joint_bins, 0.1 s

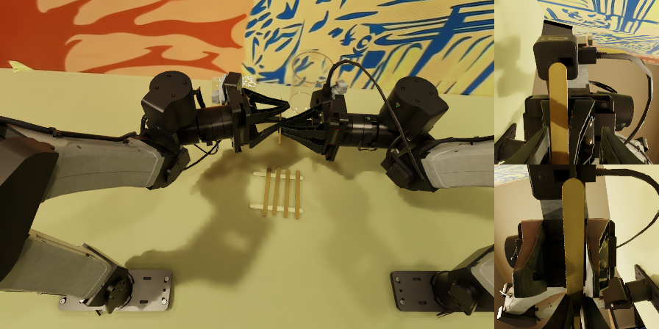R joints 31 94 31 59 -54 99, 253 1 180, 8 100 -3, -21 -2 -98, 8. L joints -29 92 31 57 48 -98, 277 11 183, 21 -98 -5, 20 0 98, 34. Camera -13 70 587, 43 0 -90, 0 -100 1

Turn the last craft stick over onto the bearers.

128 128 128 128 128 128 10 128 128 128 128 128 128 87
